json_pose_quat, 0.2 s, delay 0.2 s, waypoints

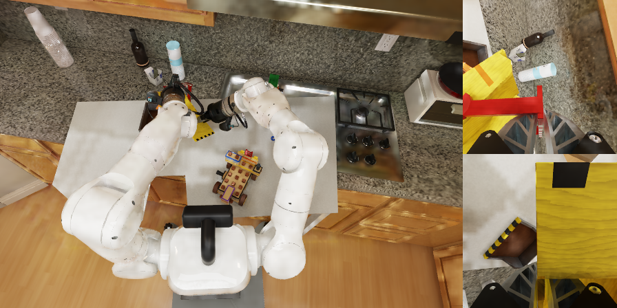R 524 61 217, 9 76 -65, -65 54 53, 5. L 557 138 362, 87 18 -45, 48 -23 85, 5. Camera -117 -39 1085, 48 -3 -88, -3 -100 2
{"right": {"position": [0.524, 0.061, 0.217], "rotation": [0.186, -0.299, 0.856, 0.377], "gripper": 0.005}, "left": {"position": [0.557, 0.138, 0.362], "rotation": [0.261, 0.639, 0.563, 0.455], "gripper": 0.005}}

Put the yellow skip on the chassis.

{"right": {"position": [0.522, 0.064, 0.215], "rotation": [0.196, -0.292, 0.854, 0.385], "gripper": 0.000}, "left": {"position": [0.562, 0.142, 0.364], "rotation": [0.257, 0.630, 0.596, 0.428], "gripper": 0.000}}
